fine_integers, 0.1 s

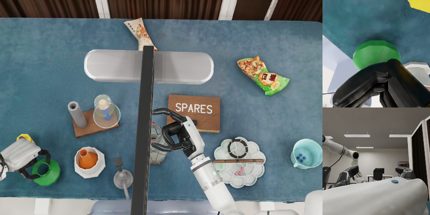R 352 0 317, -1 87 50, 100 1 1, 79, tips -1 83 135, -11 152 147, -18 70 92, -34 75 80, -51 77 69. L 315 355 66, -26 -43 -87, 86 -51 0, 41, tips -1 94 123, 16 131 147, 20 69 88, 37 74 78, 53 77 69. Camera 7 -18 1209, 42 0 -91, 0 -100 0
35179,-35,31745,-8049,-8219,-14051,7923,-142,8306,13517,-1116,15188,14689,-1792,6955,9239,-3436,7474,8033,-5052,7704,6919,31489,35527,6586,24433,13945,-6560,4101,-64,9400,12304,1648,13062,14683,2046,6878,8752,3707,7367,7774,5310,7747,6904

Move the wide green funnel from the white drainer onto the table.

35155,-6,31758,-8045,-8215,-14038,8567,-139,8337,13499,-1119,15167,14693,-1792,6955,9239,-3436,7474,8033,-5052,7704,6919,31517,35882,5987,24289,14126,-6522,2297,-61,9393,12315,1648,13034,14680,2046,6878,8752,3707,7367,7774,5310,7747,6902
